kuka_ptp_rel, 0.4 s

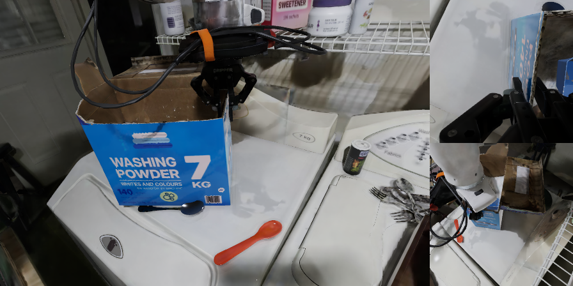R joints 15 10 -40 -106 6 114 -61, 551 -234 211, 0 -1 -100, -58 82 -1, 15. Camera 197 -509 446, 62 55 -57, 62 -78 -8

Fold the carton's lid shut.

PTP_REL {A1 0.03, A2 -0.47, A3 0.16, A4 -0.62, A5 -0.29, A6 0.76, A7 0.43}
GRIP(36.5)
